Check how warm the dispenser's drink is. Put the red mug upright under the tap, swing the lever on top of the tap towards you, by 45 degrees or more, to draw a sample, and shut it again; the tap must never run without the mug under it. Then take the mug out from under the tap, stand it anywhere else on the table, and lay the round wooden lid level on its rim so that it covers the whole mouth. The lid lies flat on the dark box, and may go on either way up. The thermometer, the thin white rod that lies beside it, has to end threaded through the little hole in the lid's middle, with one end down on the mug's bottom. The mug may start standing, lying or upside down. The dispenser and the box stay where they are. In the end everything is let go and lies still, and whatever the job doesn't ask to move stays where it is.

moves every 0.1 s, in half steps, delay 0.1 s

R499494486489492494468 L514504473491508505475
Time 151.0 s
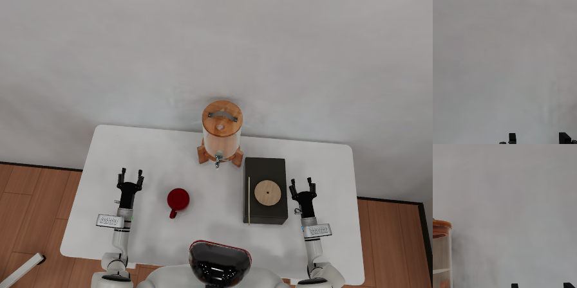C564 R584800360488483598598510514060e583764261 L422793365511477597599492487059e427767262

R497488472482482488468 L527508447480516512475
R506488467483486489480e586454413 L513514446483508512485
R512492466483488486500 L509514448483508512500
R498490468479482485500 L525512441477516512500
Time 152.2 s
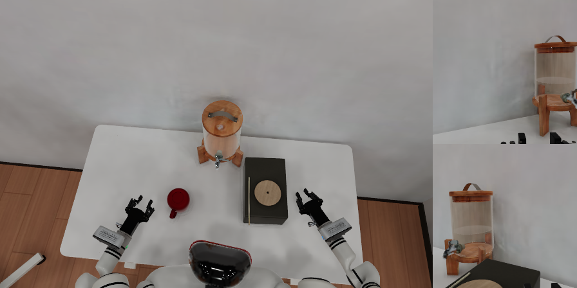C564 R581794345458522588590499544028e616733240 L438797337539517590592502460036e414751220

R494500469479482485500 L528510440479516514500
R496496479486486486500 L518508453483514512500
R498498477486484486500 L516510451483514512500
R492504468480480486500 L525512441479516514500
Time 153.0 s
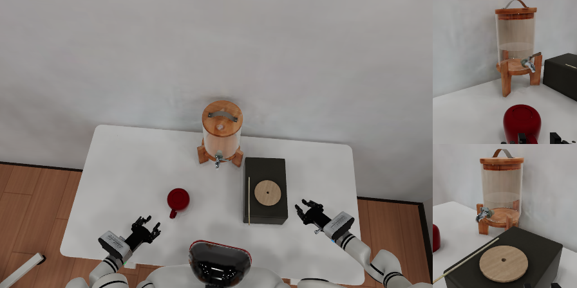C564 R579795333446549569578499562028e623711246 L447800317551545573582502442036e400731215

R498500490493492492500 L507504475491508508500
R498500490494494495500 L508504481493506505500
R497502487491492495500 L510504478492506507500
R498500490493492492500 L512502476492508507500
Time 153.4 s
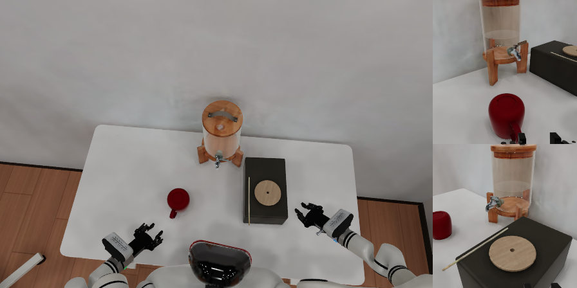C564 R579796330445556562574499567028e624705250 L450802311553553567578501437036e395724216

R497498495497492495500 L508502481493506505500
R498502493495494496500 L507502485495504503500
R499500494495496496500 L507502488496504502500
R498500493495496496500 L506502487495506503500
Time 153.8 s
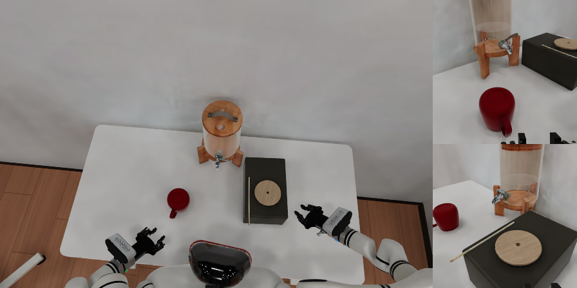C564 R578796329444560557571500570028e624701253 L452802307553557562576501435036e393720218

R498500493497494497500 L506502487495506503500
R498500496497496497500 L506500489497504503500
L502500494
hold
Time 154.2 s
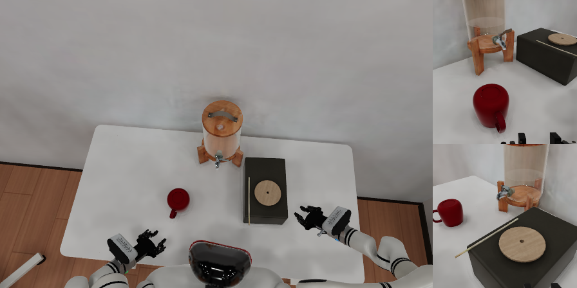C564 R578796327444563554569501572028e623699254 L453802305554560559574500433036e391718220

hold
hold
L505520519508490496500
L508542540515478491500
L512548549516470487500
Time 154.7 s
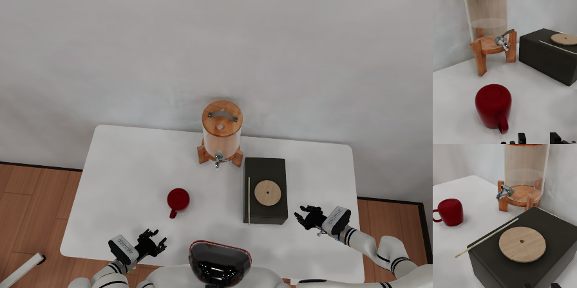C564 R578796327444563554569500572028e623699255 L453805307552557563576502436036e395723217

L515546551517470485500
L515542548516474487500
L514534540513478487500
L512526533512482489500
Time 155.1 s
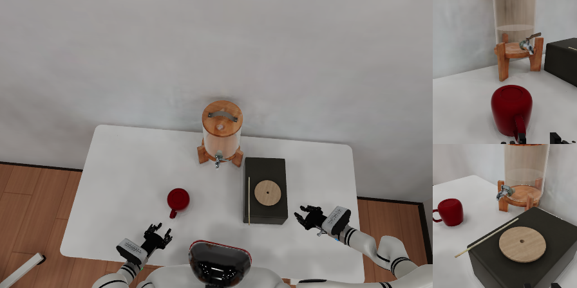C564 R578796327444563554569500572028e623699255 L455815316543546578587503451036e414743211

L508514519506488492500
L506512515505490494500
L502514517505490497500
L503514515504490495500
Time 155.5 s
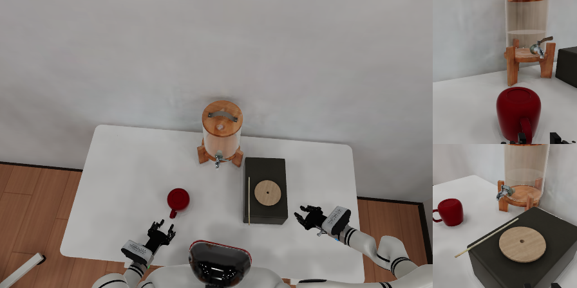C564 R578796327444563554569500572028e623699255 L456819320538540584591502458036e425750212

L504508514505492497500
L503510513505492497500
L503510513504494495500
L503510513504494495500
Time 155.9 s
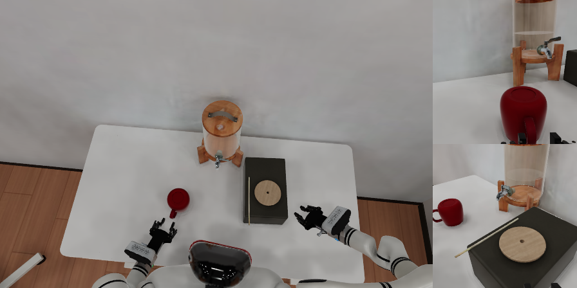C564 R578796327444563554569500572028e623699255 L456822323534537587593501463036e431754213

L503508513505494497500
L504502508
L503498505e493500502
Le489498501
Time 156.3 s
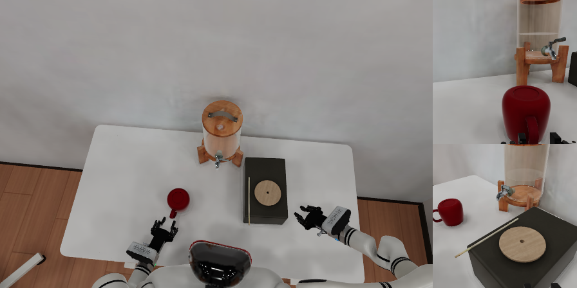C564 R578796327444563554569500572028e623699255 L457823324532534588594501466036e435756215

hold
hold
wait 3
L504504511
L506510521
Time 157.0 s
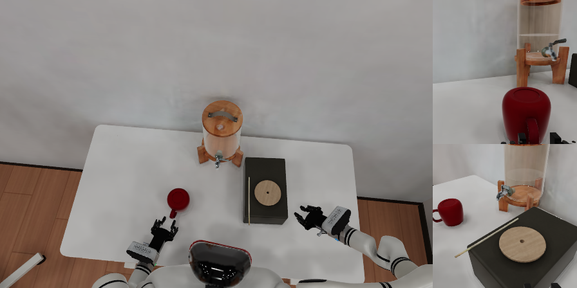C564 R578796327444563554569500572028e623699255 L457823325532534588594500466036e434756216

L508508525
L508506519
L506504515
L504506514e488504511
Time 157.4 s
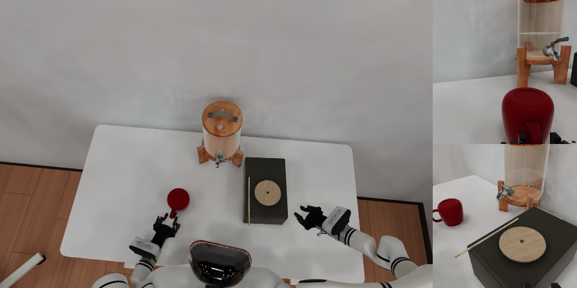C564 R578796327444563554569500572028e623699255 L458825329532534588594500466036e434759219

L504504514e487504513
L504506514
L502506510
L501502506
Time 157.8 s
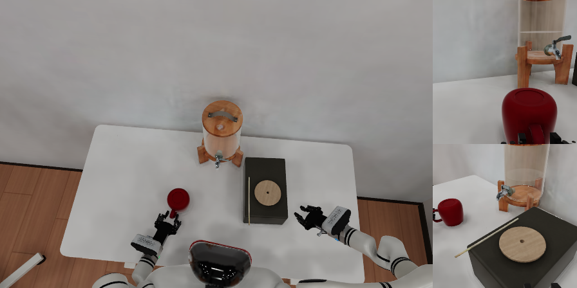C564 R578796327444563554569500572028e623699255 L459826331532534588594500466036e432760221

hold
L500500500500500500465
L500500500500500500465
L500500500500500500479
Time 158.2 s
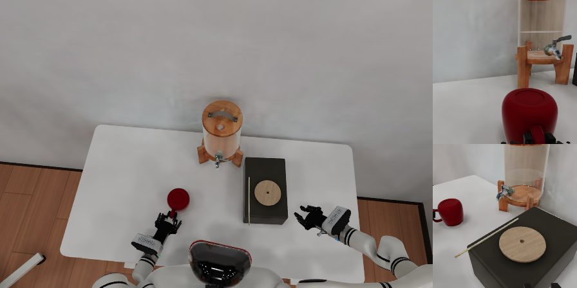C564 R578796327444563554569500572028e623699255 L459826332532534588594500466018e432760221

L500500500500500500487
L500500500500500500487
L500500500500500500487
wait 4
L502470501
L502438501
L510420503508514496490
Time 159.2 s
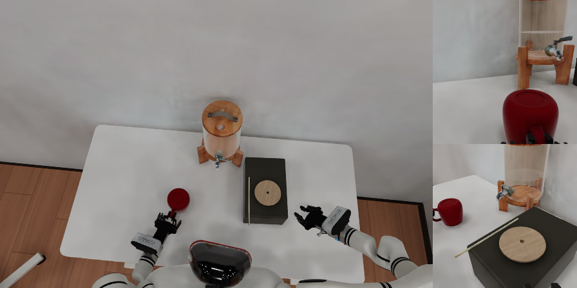C564 R578796327444563554569500572028e623699255 L459823332532535588594500466015e430759220

L515424504512526492490
L510454503491504454490
L509476502466478418490
L504492501458470409490
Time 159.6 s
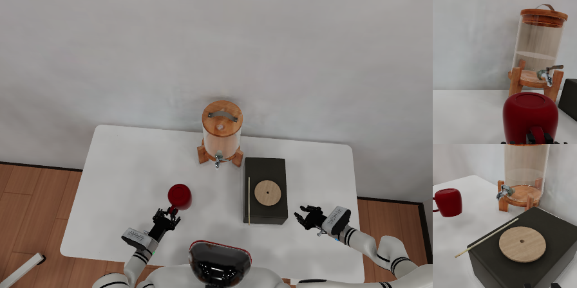C564 R578796327444563554569500572028e623699255 L461812332542530586590475465015e419755220

L502490504459470408490
L503490503458470406490
L503492503458470409490
L502490504458470409490
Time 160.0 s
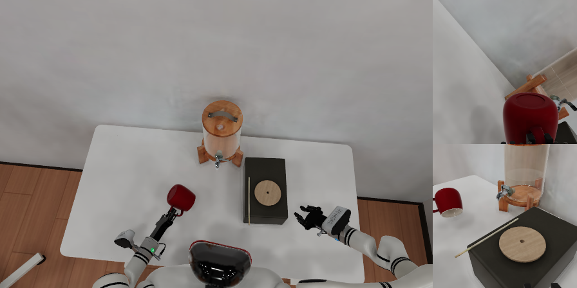C564 R578796327444563554569500572028e623699255 L461813332542530586553416504015e414753222

L502488504459470408490
L502488504459470408490
L502488504459470408490
L502488504459470408490
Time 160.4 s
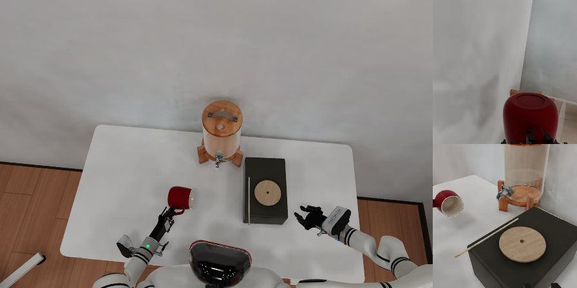C564 R578796327444563554569500572028e623699255 L461813332542530586483410540015e409752226

L501486506459470408490
L499488507459470408490
L499488507458468409490
L508464509482496446490
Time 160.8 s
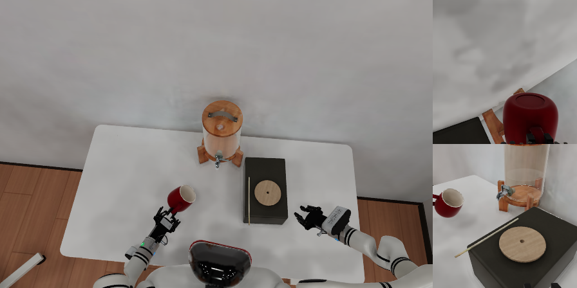C564 R578796327444563554569500572028e623699255 L462813331542530585423462551015e403749232

L518438510511522480490
L507450513515518497490
L502478507507506501490
L503490503
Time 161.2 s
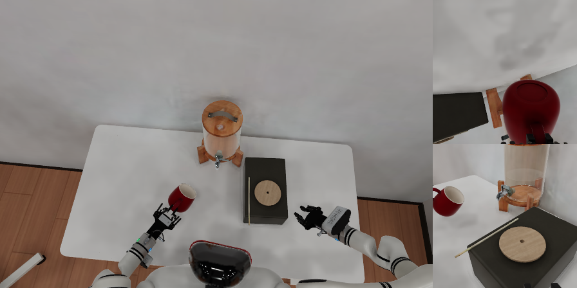C564 R578796327444563554569500572028e623699255 L463807332552524582422475557015e396746240

L503490503
L503490503
L503490503
L503490503
L502494501
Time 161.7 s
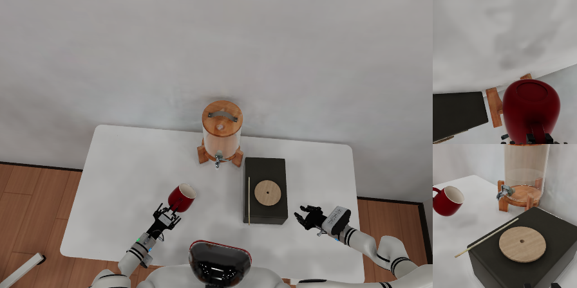C564 R578796327444563554569500572028e623699255 L464806333552524582422475557015e396746240

hold
hold
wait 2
R472502506496504502500
R442504512492510504500
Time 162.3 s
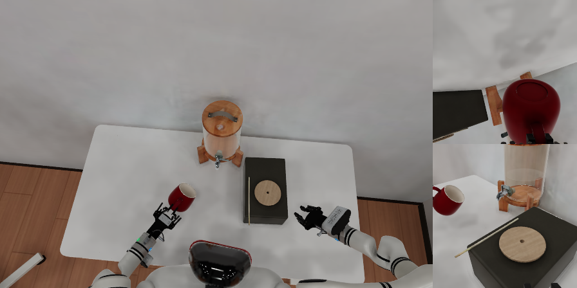C564 R577796328444563553570501572028e623699255 L464805333552523582422475557015e396746240

R426500515491510505500
R454500509492506504500
R454500512493506502500
R440506513490510502500
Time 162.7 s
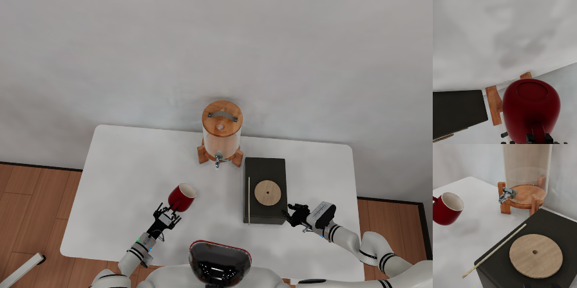C564 R566797330446566553574507567028e623700257 L464805333552523582421475557015e396746240

R422500514489510507500
R451500509493506505500
R450500511493506505500
R440504513491510505500
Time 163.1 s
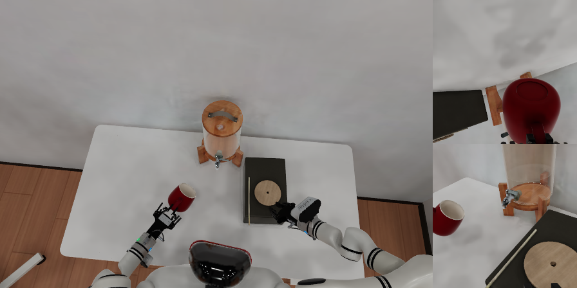C564 R555798332448568552578513561028e623704261 L464805333552523582422475557015e396746240

R421500515489510507500
R450502508493506505500
R448500507495506503500
R439506512490510502500
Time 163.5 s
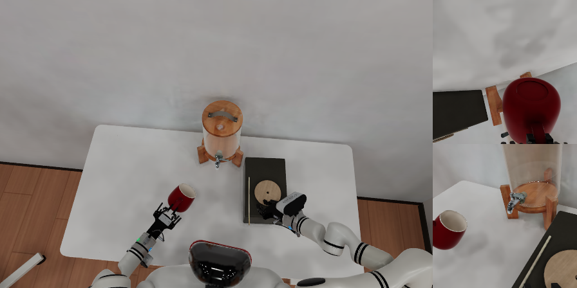C564 R544799335450570551581519555028e622713266 L464805333552523582422475557015e396746240

R419500511489508507500
R447500508493506505500
R447500508493506505500
R439504512491510505500
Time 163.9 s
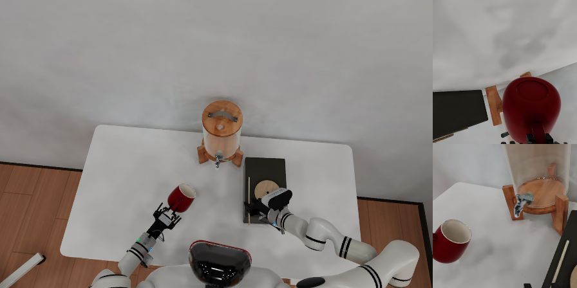C564 R533799337451572550584524548028e618723274 L464805333552523582422475557015e396746240

R420500513489508507500
R445500507493504505500
R448500510495506503500
R440506513490510502500
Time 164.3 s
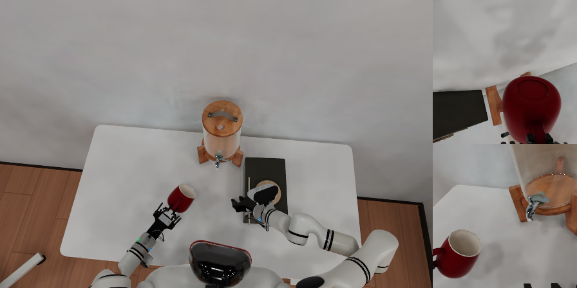C564 R521800339452573548586530541028e610732282 L464805333552523582422475557015e396746240

R420500513489508507500
R448500507493506505500
R450502508495506503500
R437504514490510502500
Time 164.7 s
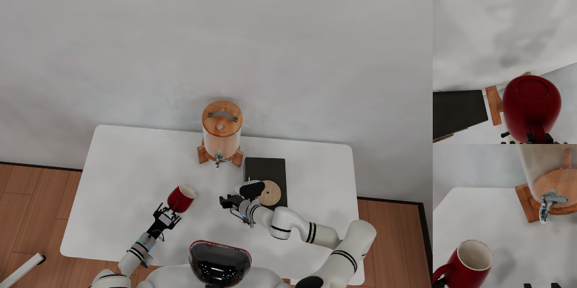C564 R510801341453575547588534533028e600738290 L464805333552523582422475557015e396746240

R426500512491508505500
R447500506493504505500
R461502504493504502500
R464504507493506502500
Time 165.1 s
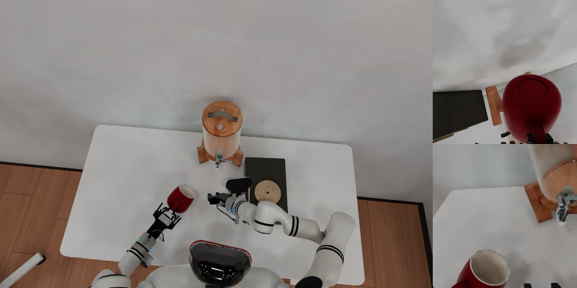C564 R499801343454577545589538526028e589742296 L464805333552523582422475557015e396746240

R461502504495506503500
R469502503495504503500
R475500503
R480500502497502500500
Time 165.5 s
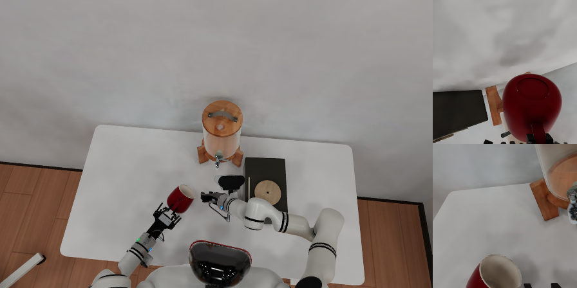C564 R493802344454577544589540522028e582743299 L464805333552523582422475557015e396746240

R482500503497504500500
R483500505
R483502502497502503500
R483500502
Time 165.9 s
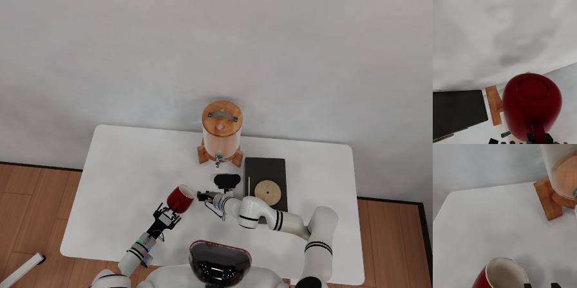C564 R489802345455578543589541519028e578743301 L464805333552523582422475557015e396746240

R489500501
R494500501
hold
hold
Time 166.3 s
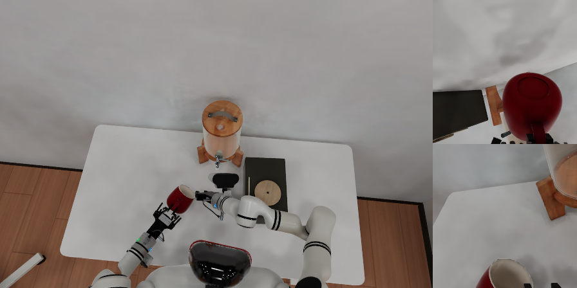C564 R488802345455578543589542519028e577744301 L464805333552523582422475557015e396746240

hold
R494516501485498509500
R490530502473494517500
R498538512471496520500
R497538510470496522500
R491538511474498520500
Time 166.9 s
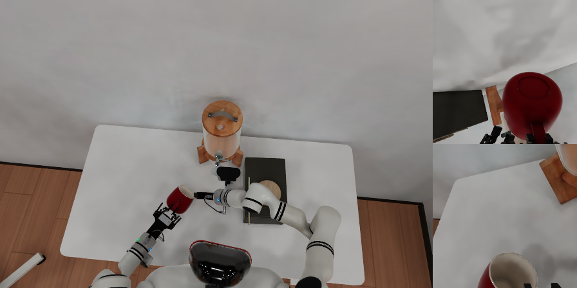C564 R486808345443578527582554516028e579743301 L464805333552523582422475557015e396746240

R487536513476500517500
R477532507484500510500
R475526505492502507500
R476520501
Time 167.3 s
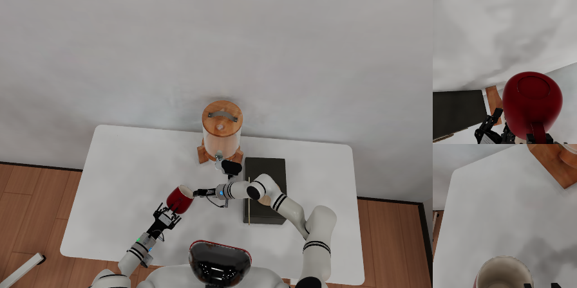C564 R483816348436575516577563510028e576744301 L464805333552523582422475557015e396746240

R483518502
R486510501
R487508500
R489508501
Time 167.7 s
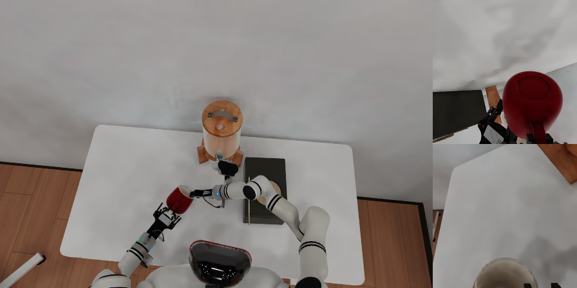C564 R480819348435575515576564509028e572745301 L464805333552523582422475557015e396746240

R489510501
R487510503
R489508501
R494504501
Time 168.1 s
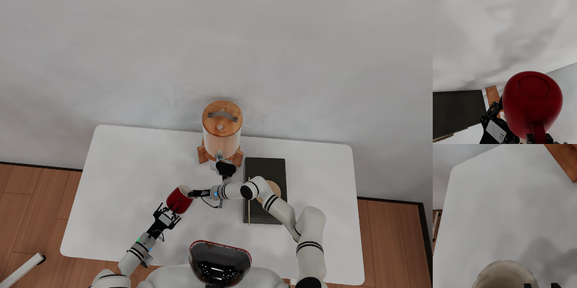C564 R478821348435575515576564509028e570746301 L464805333552523582422475557015e396746240

hold
R499500502500500500472
R497498500500500500472
R502500501500500500485
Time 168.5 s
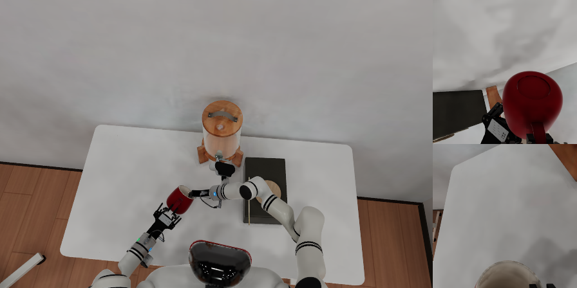C564 R477821348435574515576565509012e569746301 L464805333553523582422475557015e396746240

R506504502500500497493
R504504501498502499493
R504504501500502500493
R504502501
